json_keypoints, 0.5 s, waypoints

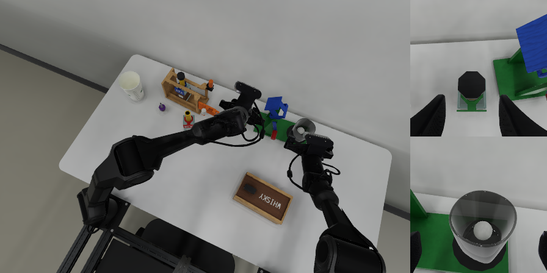R 508 -232 108, 84 16 -52, 18 -98 0, 99. L 483 2 182, 64 -6 -77, -7 -100 1, 42. Camera 109 -19 869, 31 14 -94, 42 -91 0
{"right": {"points": [406.7, -250.7, 169.9, 496.9, -173.5, 107.9, 518.7, -290.4, 108.1]}, "left": {"points": [406.1, 9.1, 273.4, 480.8, -28.7, 182.0, 485.3, 33.2, 181.1]}}

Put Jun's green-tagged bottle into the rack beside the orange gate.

{"right": {"points": [406.8, -250.6, 169.7, 497.0, -173.0, 107.8, 518.8, -290.7, 107.9]}, "left": {"points": [436.6, 6.6, 239.1, 510.9, -30.4, 147.1, 515.1, 31.5, 146.5]}}
